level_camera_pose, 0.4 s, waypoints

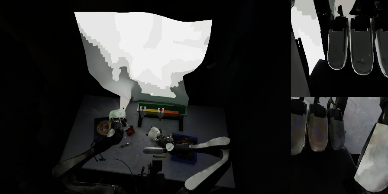R 77 1208 463, -4 100 -7, 73 -2 -69, 55, tips 43 111 71, 46 31 79, 26 76 7, 41 75 -8, 54 72 -21. L -134 1005 481, 71 67 22, -30 0 95, 26, tips 47 -96 66, 45 -44 70, 25 -71 7, 30 -78 -18, 50 -69 -22. Camera 1288, -1 83 56, 100 2 0
R519802366496600493573498431055t500500500i500500500m500500500r500500500l500500500 L467751370571567522470500595026t500500500i500500500m500500500r500500500l500500500

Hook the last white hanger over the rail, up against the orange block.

R515804369500600500575500434052 L466751370571567522470500595032i500499500
